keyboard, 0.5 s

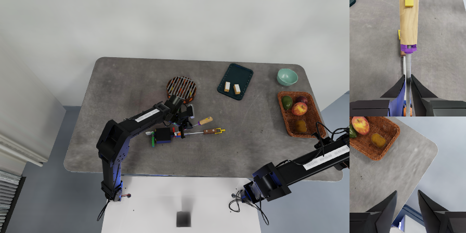R 586 703 237, 35 91 23, 54 1 -84, 33. L 96 873 434, 65 76 3, 7 -2 -100, 7. Camera 979, 2 87 49, 100 -2 0

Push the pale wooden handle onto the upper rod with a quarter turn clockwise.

L> d1 f1 x7
